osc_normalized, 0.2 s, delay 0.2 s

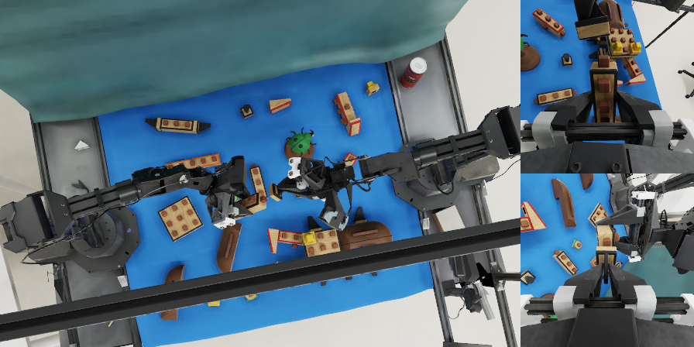R 1 -42 281, 9 79 -60, 35 54 77, 5. L -22 51 218, -34 -64 -69, -94 18 29, 31. Camera -193 47 1399, 20 -3 -98, -18 -98 0

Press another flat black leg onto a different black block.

[-0.005, 0.024, -0.002, 0.000, -0.005, 0.003, 1.00, 0.003, -0.001, -0.003, 0.001, 0.008, -0.001, 1.00]
